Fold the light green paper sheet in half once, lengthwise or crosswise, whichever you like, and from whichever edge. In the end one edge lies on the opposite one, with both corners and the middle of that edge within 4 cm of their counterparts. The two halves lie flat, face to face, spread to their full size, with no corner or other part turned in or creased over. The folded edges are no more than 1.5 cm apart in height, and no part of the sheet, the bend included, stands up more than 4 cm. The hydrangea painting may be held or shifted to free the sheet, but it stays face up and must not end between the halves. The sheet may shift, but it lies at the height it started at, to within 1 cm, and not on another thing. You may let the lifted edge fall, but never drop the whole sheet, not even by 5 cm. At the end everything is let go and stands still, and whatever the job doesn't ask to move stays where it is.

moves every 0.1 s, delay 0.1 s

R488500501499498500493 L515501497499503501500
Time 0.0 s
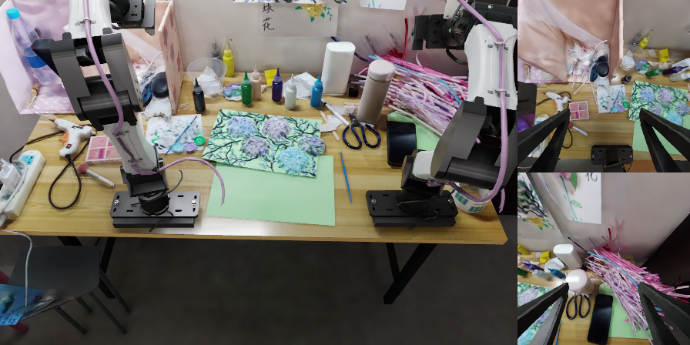C551 R602620451499558582600499502090 L431619449501588547600498502090

R476501501498496499493 L530501494499507502500
R466501502497495499500 L541502490498509502500
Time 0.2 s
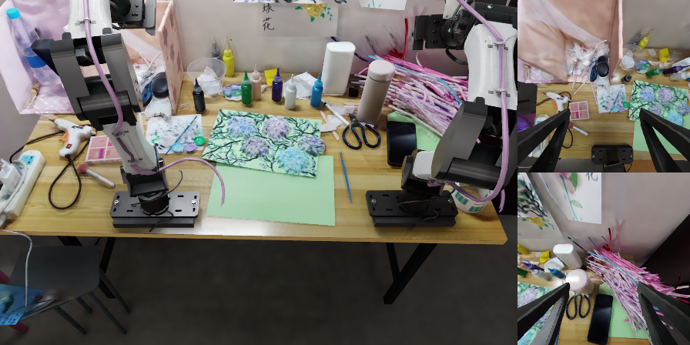C551 R601620451498558581600498503085 L433619449501589546600499500090

R477500500497498499500 L529499489499505502500
R481499500497500499493 L526499486499504502493
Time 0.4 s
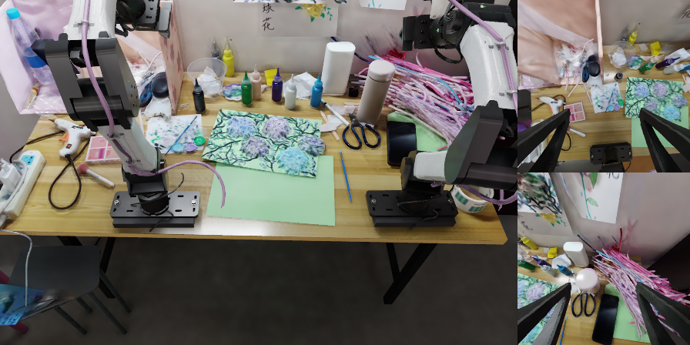C551 R593620452493559580599498510083 L442619449505589546600499492090

R479498501497500499493 L528502483497504502493
R471497502497498499500 L537504480496507503500
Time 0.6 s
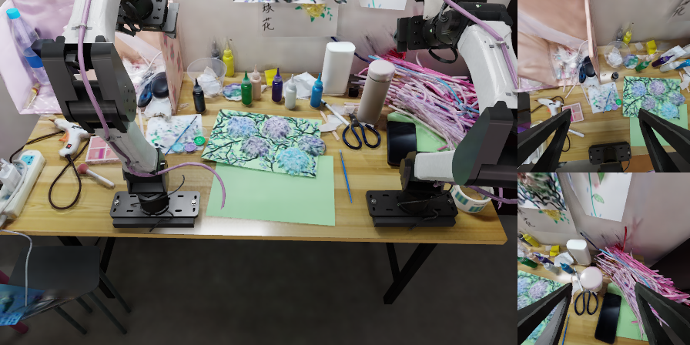C551 R590621452493561579599497512079 L446619448505589546599500489085

R480496502 L526503483497504502500
R482497502498501500493 L522504481497503503500
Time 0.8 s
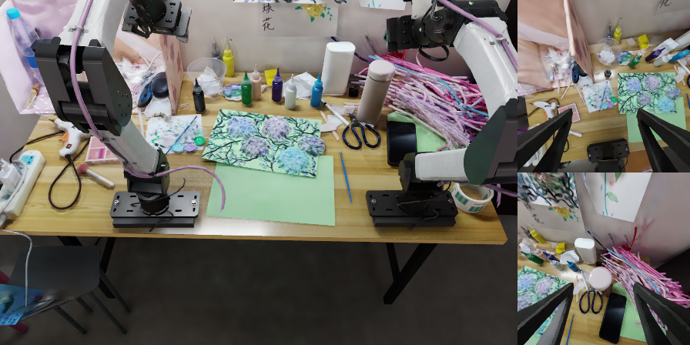C551 R583622452489563577598497517077 L455620445508589544598501479084

R479497502498500499493 L523505479497504504500
R470498502498498499500 L532506475496507504500
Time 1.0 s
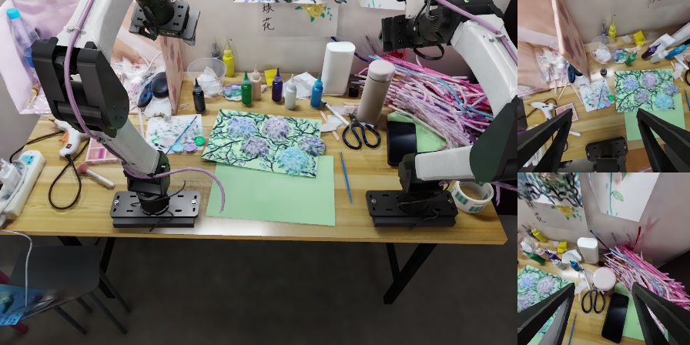C551 R581622452489564576598496517072 L457620444508590543598502478084

R479497502 L522505480497504503500
R481497502499500499494 L518506479497503503492
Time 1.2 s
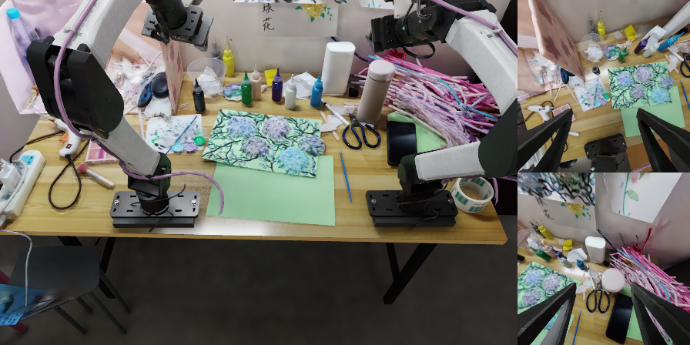C551 R575622453486565575598496522070 L464621440510590541596503471084

R479497503499500499494 L519507476497505504492
R470498503498497499500 L527508471496509505500
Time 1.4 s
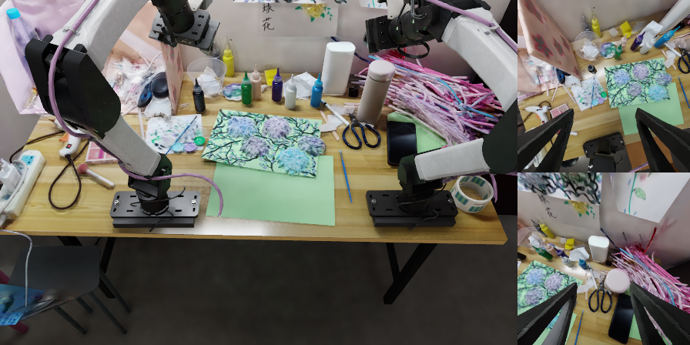C551 R572623453486566574597496523066 L468622438510591540595504468078

R479498503 L518506477497505504500
R480499503499500500492 L514508477497505504495
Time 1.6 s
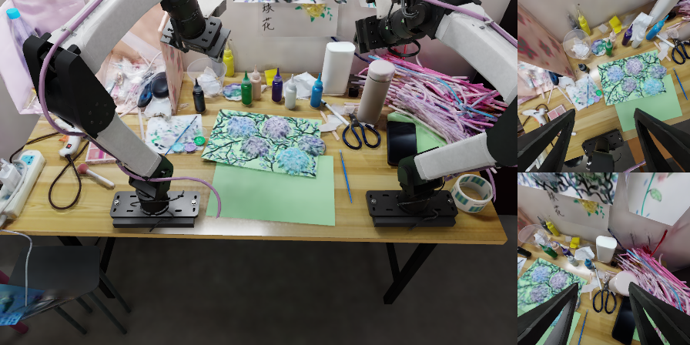C551 R566624453483567572596495527065 L474623434512592538592505460076

R478498503499500500492 L515511475496506505495
R469499503498497499500 L522513469496510506500
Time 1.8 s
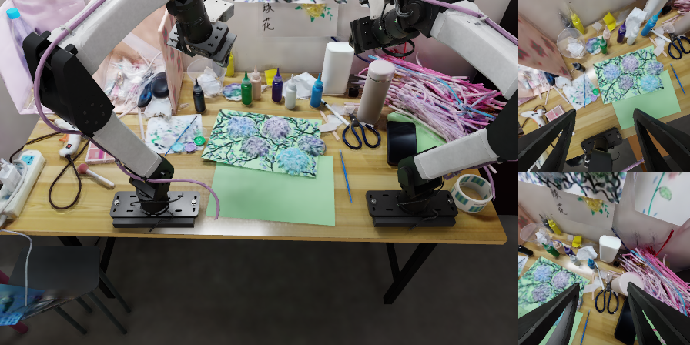C551 R563624453483568571596495528059 L477624431512592537590506457073

R478498504 L515509476497506505500
R478500503499499499494 L512512477497506505495
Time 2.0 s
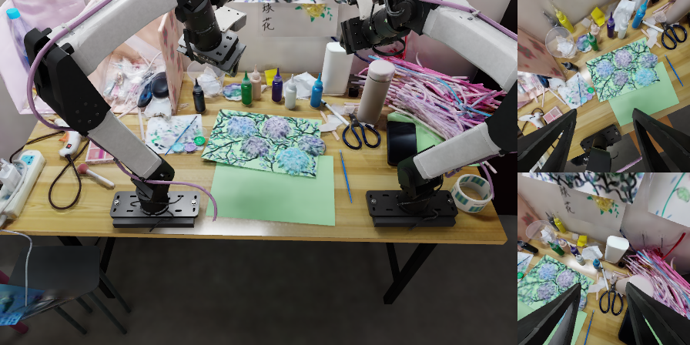C551 R557625454481570569595495532057 L482626426514593534586506449072

R476502503499499499494 L513515476497507506495
R468503503498497499500 L518518471496510507500
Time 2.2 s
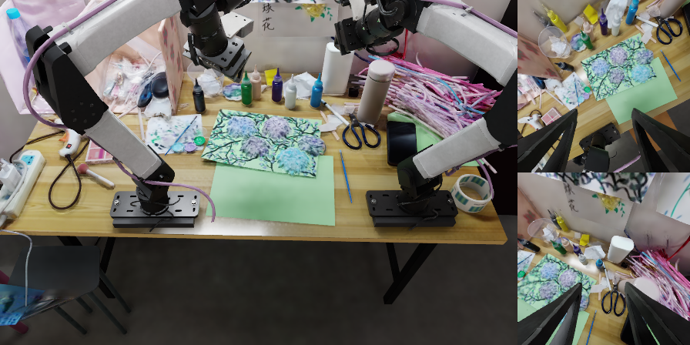C551 R554626454480571568594495533053 L485627423514594533583507445069

R465506505498496500493 L520519470496512507494
R465506506498496500493 L519520471496512507495
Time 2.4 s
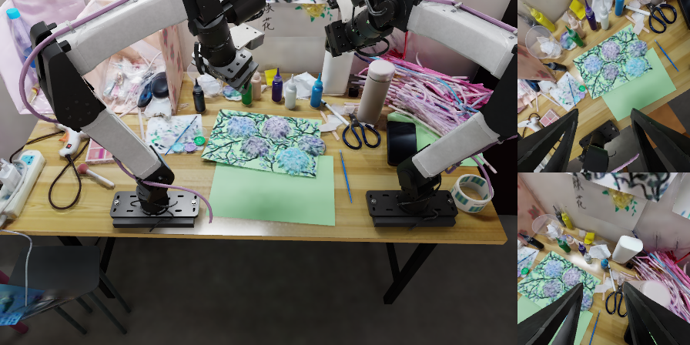C551 R548628454479573565593494537050 L489630417514595529578508438067

R467505506499497500500 L517520473497511507500
R464505506500496501493 L517521473497512506495
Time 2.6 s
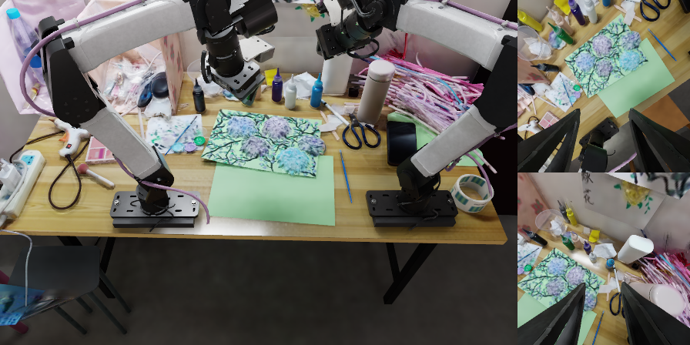C551 R543631454477575562591494540045 L493633412513596526572508431063

R463507506500496501493 L517523472498512506495
R466508507500496501500 L515522475498512505500
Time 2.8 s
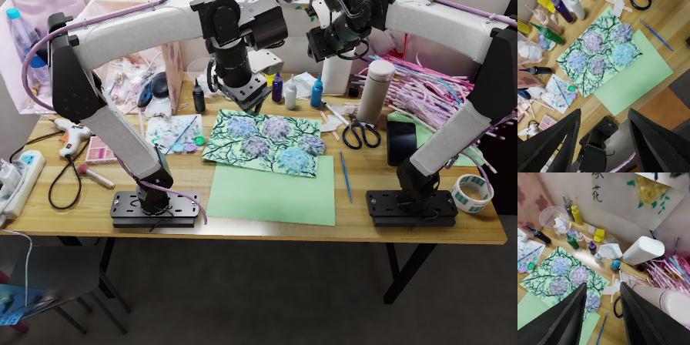C551 R537633454476576560590494543041 L496636407513596523566509426060

R466511507500496501493 L514523474497513505495
R465514507499495501493 L514525473497513505495
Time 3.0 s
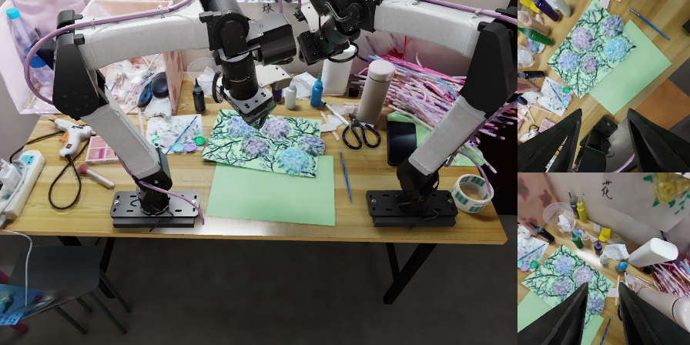C551 R532636454475578558588494546037 L499640403512597521560510420058

R466512506499495502500 L512524474496513505500
R466517506499494502493 L512527472496515505494
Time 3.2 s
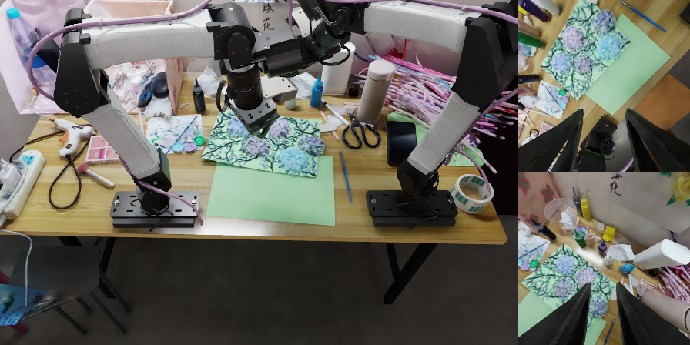C551 R528640455475579556587494549032 L501643399511597519553511416054

R465520505498493502493 L511528473495516505494
R468519504499493502500 L509526475496515505500
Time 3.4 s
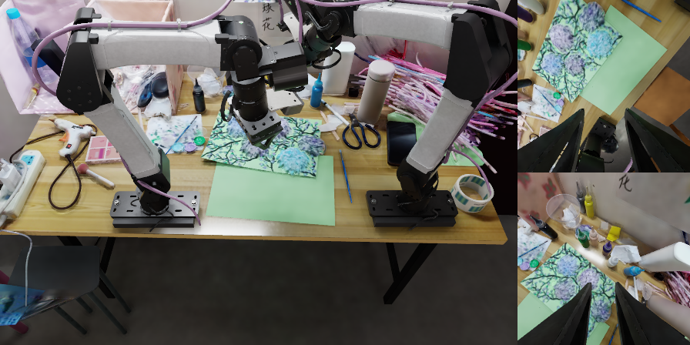C551 R524643456474580554586494551028 L503647395510598517547510412051

R469524503498492502493 L509528475495516505495
R470527502498491502493 L508530474495518505495
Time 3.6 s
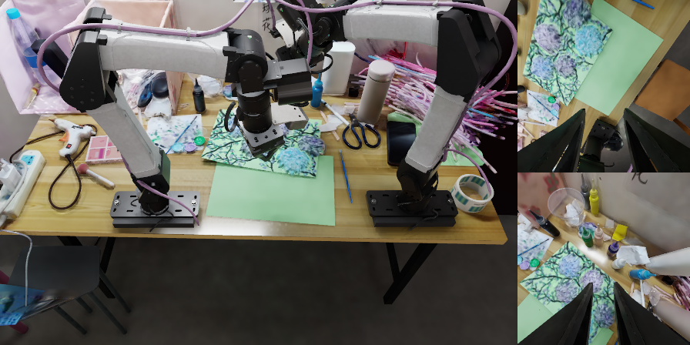C551 R520648456472581552584495553024 L505652391509599514540510409048

R473526502498492501500 L506528477495516505500
R476534499497491500493 L505531477495518505500
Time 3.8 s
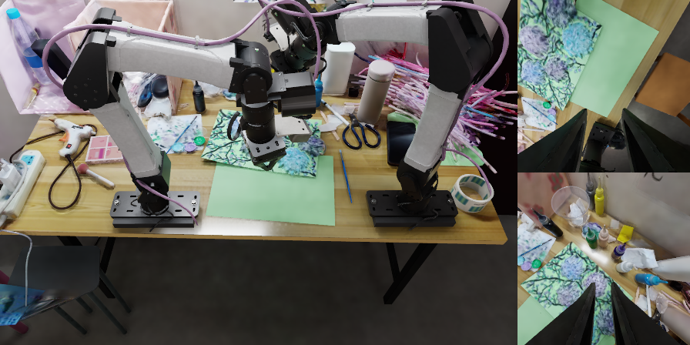C551 R516651457470581550583496556019 L506656387508599512532509406045

R479540498496490499493 L505533478495518505500
R483537498497491499500 L503531480496517505500
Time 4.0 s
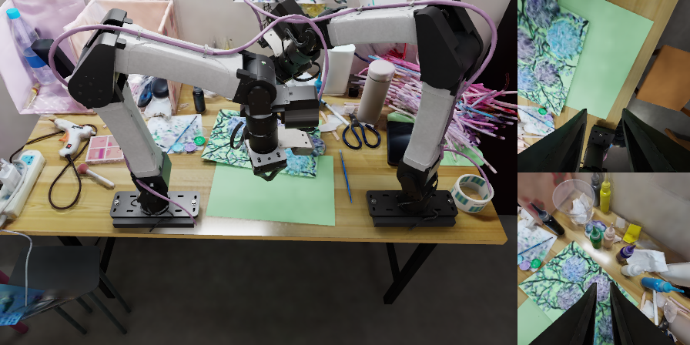C551 R513656457469582548581497558015 L507661384507599510524508403045

R485542497496490499495 L503533481495518505500
R487541497497490499495 L503533483495518504500
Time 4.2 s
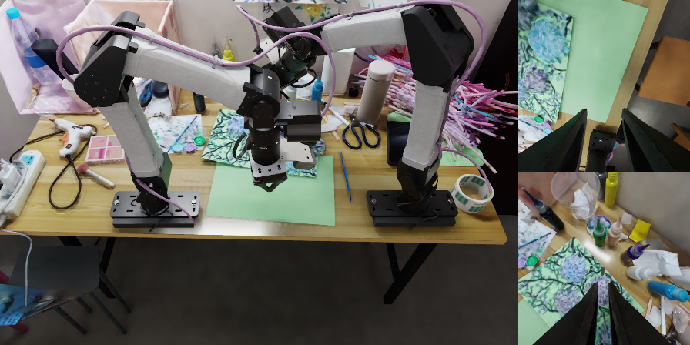C551 R511662457468583545579497561011 L508666382505600508516507401045

R488539497497490500500 L501532485495518504500
R491535498497492500500 L501530487496515504500
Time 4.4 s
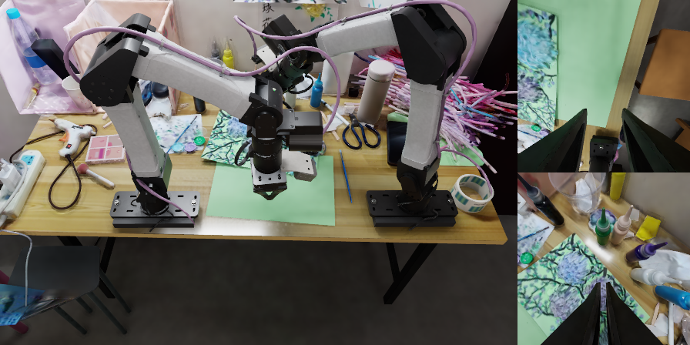C551 R510668457467584542577498564006 L508671380504600505508505400045

R493528499498494500500 L501526490497511503500
R494523499499495500500 L500522492497509502500
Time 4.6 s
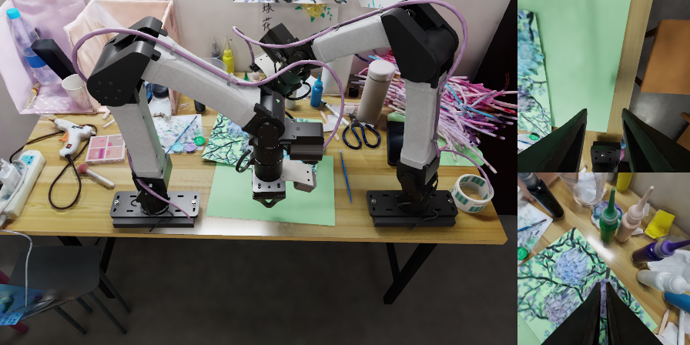C551 R508673457466585540575499567006 L509676378503600504501504400045

R496520498499495500500 L498519493497507502500
R498519498499496499500 L498516494498506502500
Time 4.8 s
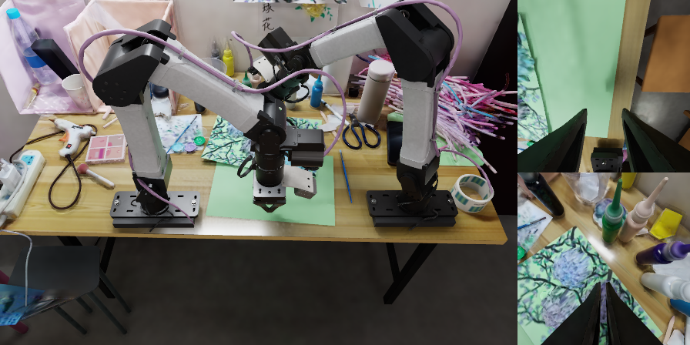C551 R507675457465585539573499568006 L509679378502600503498503400045

R499518498498496499500 L498514494498505503500
R499518498498497499500 L497513495498504503500
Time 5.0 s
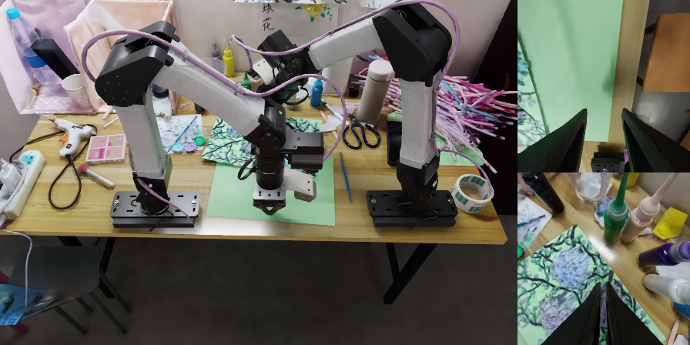C551 R507677457464585539573499569006 L510681377503600503496503400045

R500518497498497499500 L495512495498504503500
R502518497498497499500 L494512495498504504500
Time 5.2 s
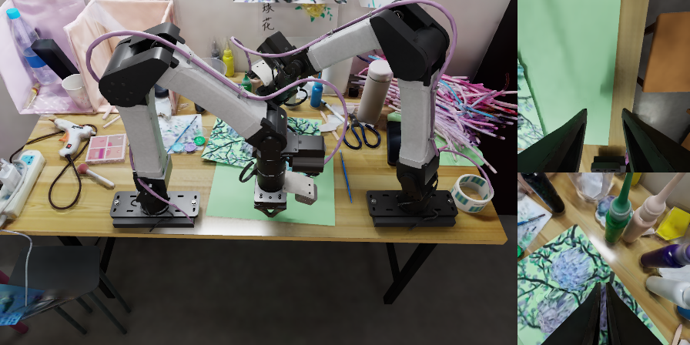C551 R506678457464585539572499569006 L510683377503600502494502400045

R502517497498498498500 L494511495498504504500
R502514498498498498500 L494509496498503504500
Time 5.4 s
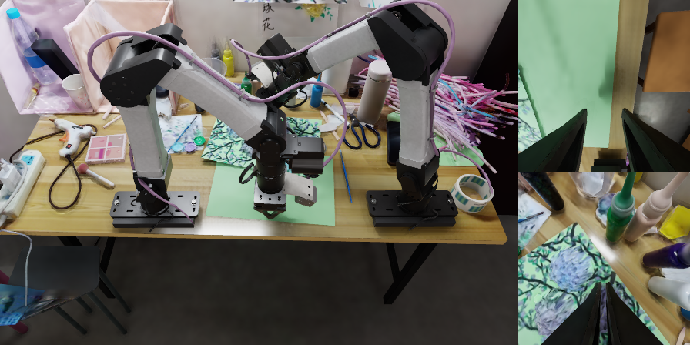C551 R506679457463585538572499570006 L510684377503600502493502400045

R502512498 L493506496498502504500
R502510498 L493504496499502503500
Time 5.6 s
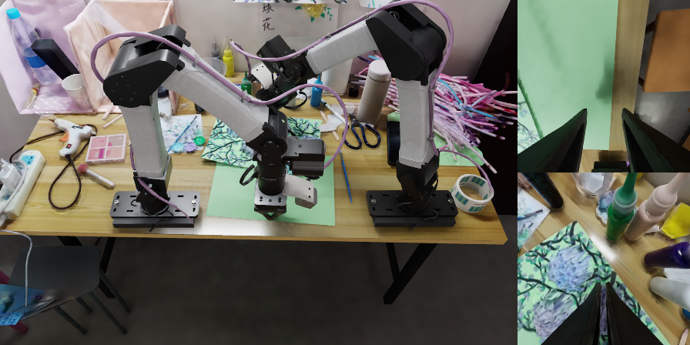C551 R506680457464585538571499570006 L510685376503600502493502400045

R502509498 L493504497499502504500
R502510498 L492504497499502504500
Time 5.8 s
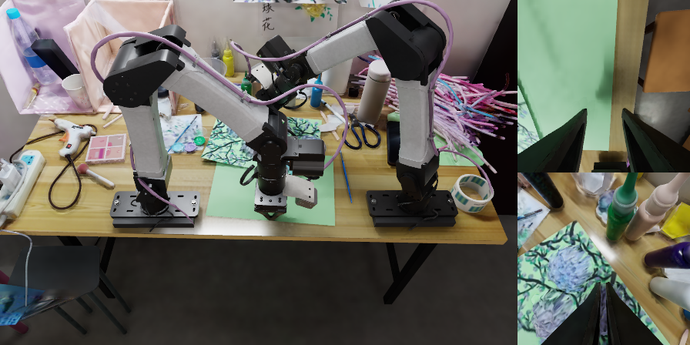C551 R506680457464585538571499570006 L511685376503600502493502400045

R502509498 L492503497499502504500
R502509498 L492502498499501504500
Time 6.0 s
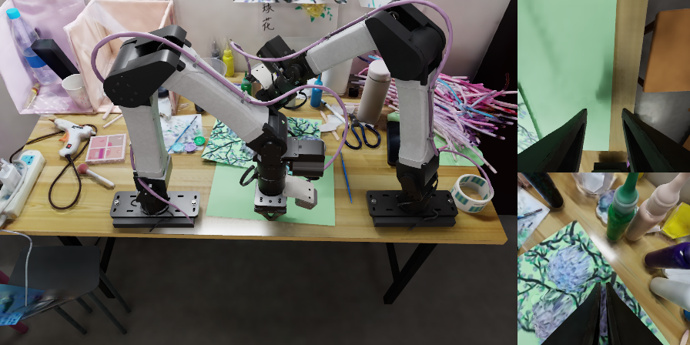C551 R506681457464585538571499570006 L510686376503600501492502400045

R502506499 L493502498499501503500
R502503499 L494502499499501503500
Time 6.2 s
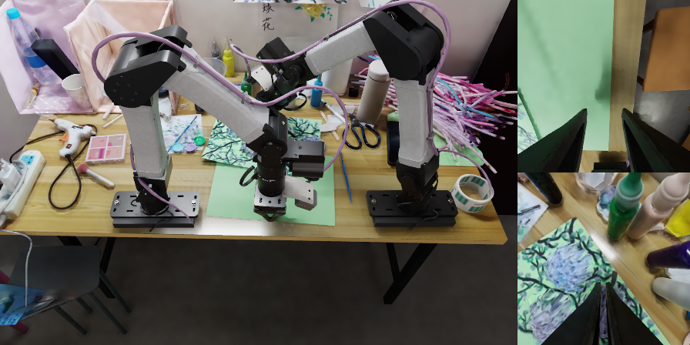C551 R506682456464586537571499571006 L510686376502600501491501400045

L495501499
L498500500
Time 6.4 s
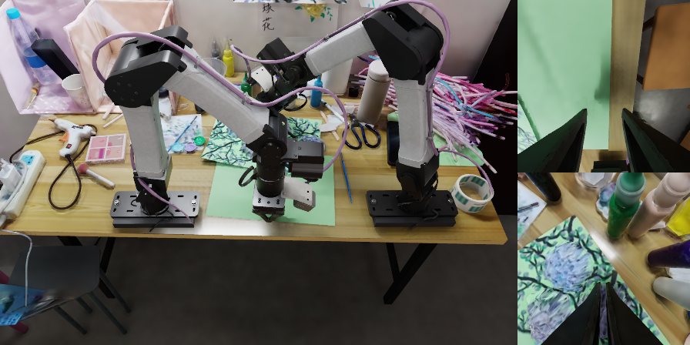C551 R507682456464586536570499571006 L509686376501600500491501400045

hold
hold
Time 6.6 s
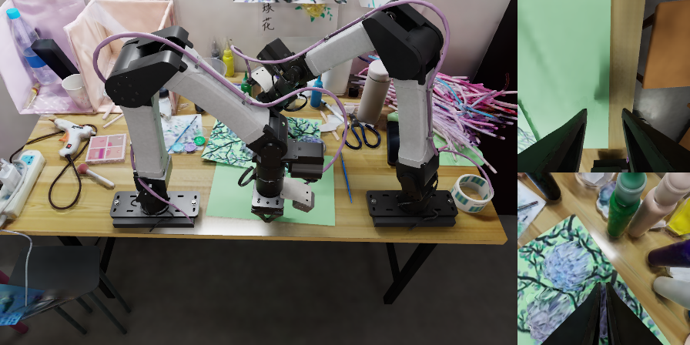C551 R507683456464586536570499571006 L509686375500600500490500400045

hold
hold
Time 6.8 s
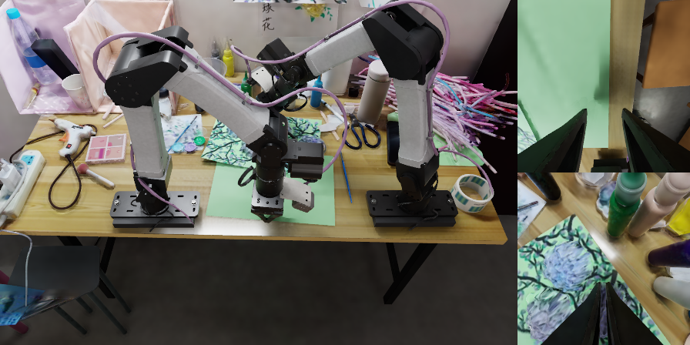C551 R507683456464586536570499571006 L508686375499600500490500400045

R499502499 L502502499
R499505498 L502504498501499499500
R498507496 L502507497
R498507496 L503507497
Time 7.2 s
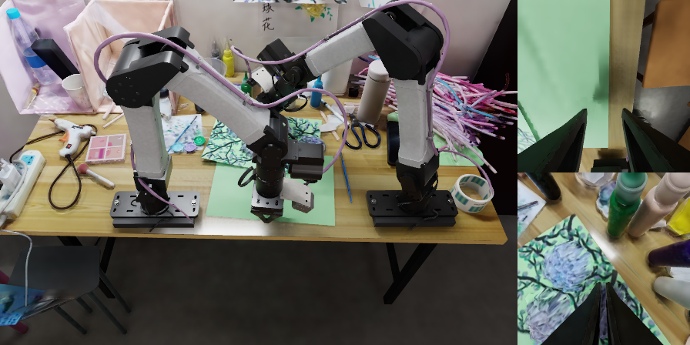C551 R507683456464586536570499571006 L508687375499600500490500401045

R498508497 L503508499501498498500
R498509499 L504508500501497498500
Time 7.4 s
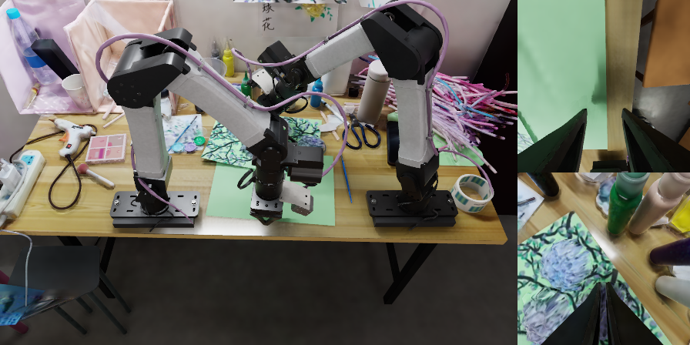C551 R507684456464586536570499571006 L508688375498600500489500401045

R498509499 L504508500501497497500
R498509499 L505509500501498497500
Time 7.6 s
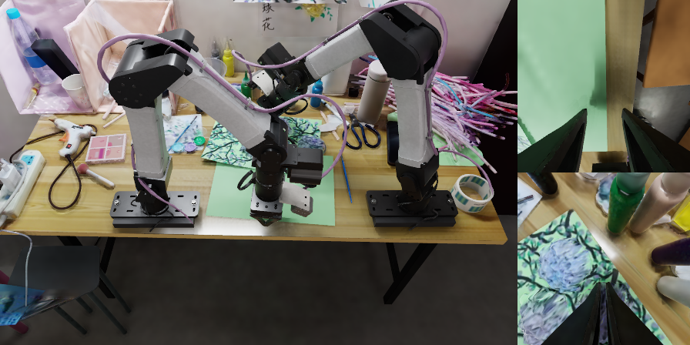C551 R507685456464586536570499571006 L508689375498600500489500401045

R498509499 L505510501501498497500
R498508500 L505509501501498498500
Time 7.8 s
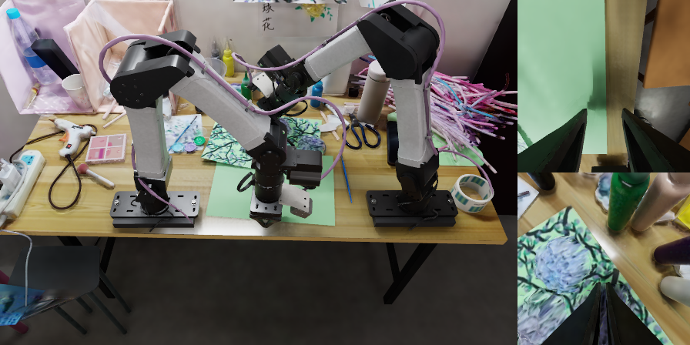C551 R507687456464586536570499571006 L508690374498600500489500401045

R498509500 L505509501501498498500
R498510499 L505509501501498497500
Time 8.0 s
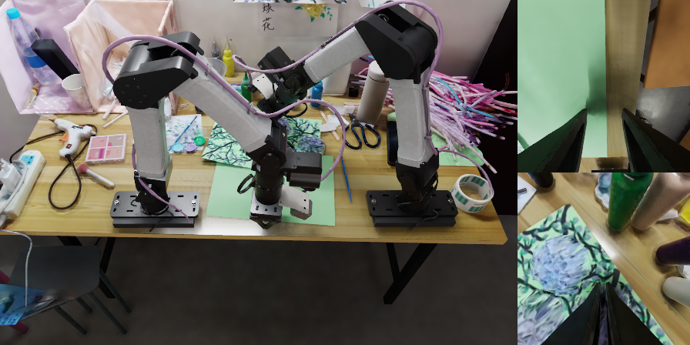C551 R507688456464586536570499571006 L508692374498600500489500401045

R498509499 L505509501501498497500
R500500500 L500500500500500500500
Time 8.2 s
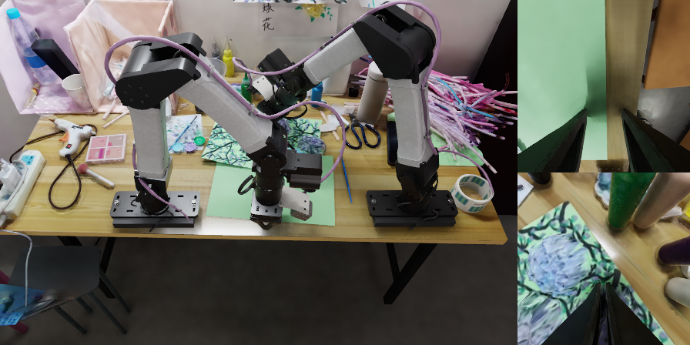C551 R507689456464586536570499571006 L508692374498600500489500401045

R500500500 L500500500
hold
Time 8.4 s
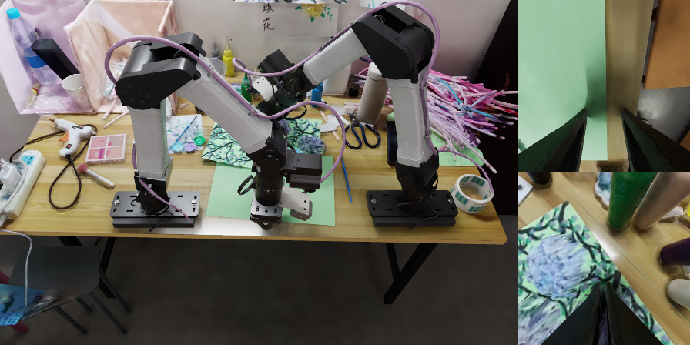C551 R507690456464586536570499571006 L508693374498600500489500401045

R499500498
R499503498 L501500500500500499460
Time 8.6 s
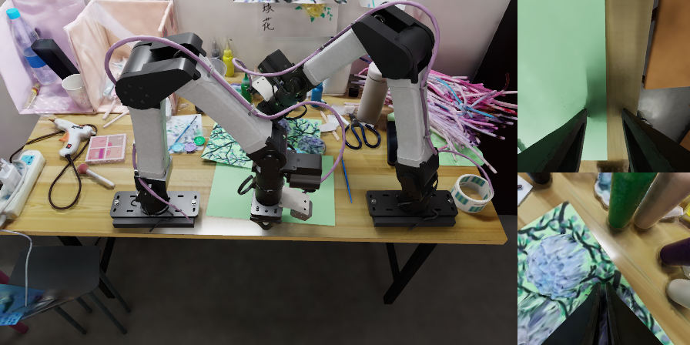C551 R507690456464586536570499571006 L508693374498600500489500401045

R499506498 L501500500500500499460
R500509499 L500501496498500500477
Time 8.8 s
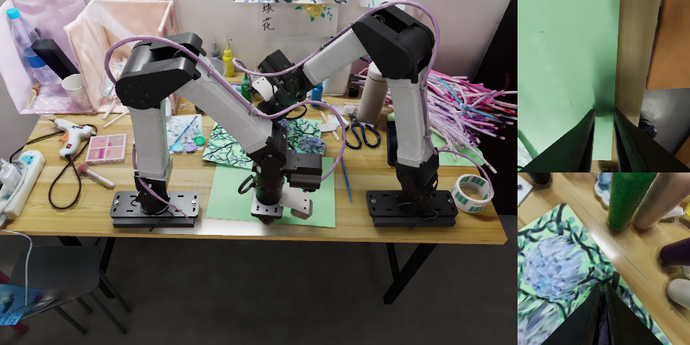C551 R507690456464586536570499571006 L508692375499600501489501401016

R500508499 L501501500500500500492
R501507499 L501501500500500500492
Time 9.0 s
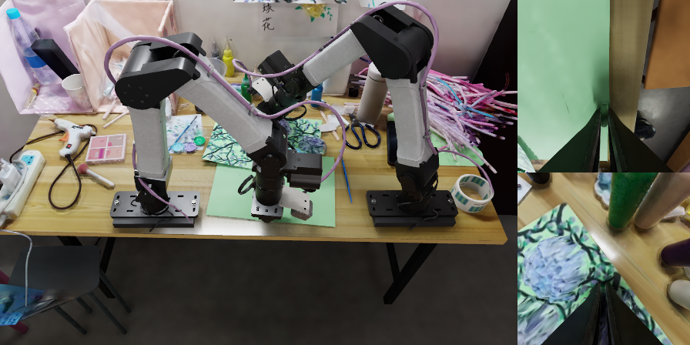C551 R507690456463586537570499571006 L508692375499600501489500401009

R501506498 L501501500500500500492
R502505497
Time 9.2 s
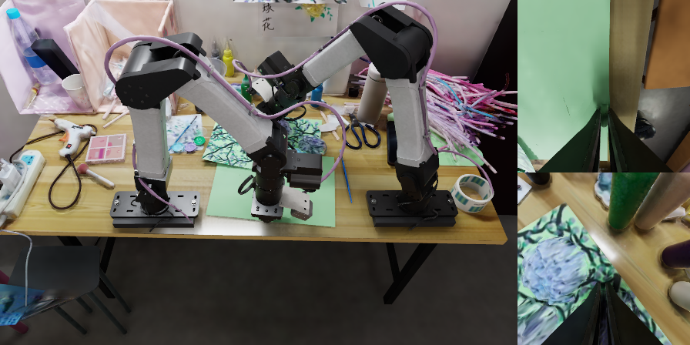C551 R507691456463585537570500571006 L508692375498600501489500401009

R502505497
R502505497
R502505498
R502505498
R502505498
R502505497
R502505497
R502505497
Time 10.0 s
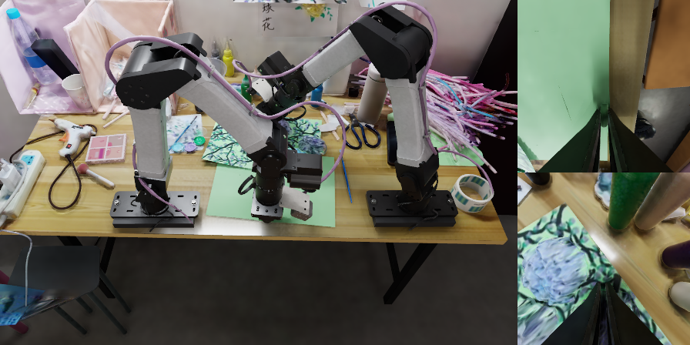C551 R506691456463585537570500571006 L508692374498600501489500401009

R502505497 L500497489
R502504497 L499494479
R502504497 L498492466
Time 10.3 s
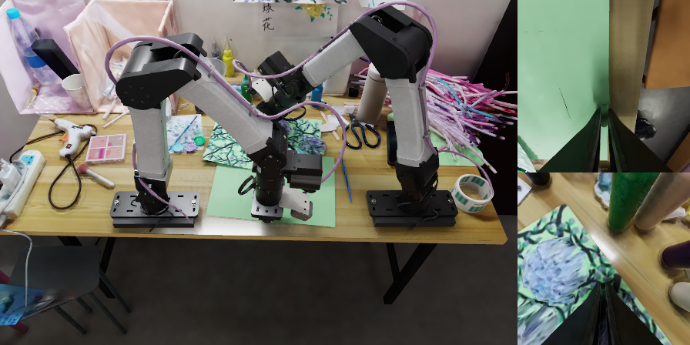C551 R506691457463585537570500571006 L508692374498600502489502401009

R502505497 L496490456497498499492
R503505497 L498488456497496499493
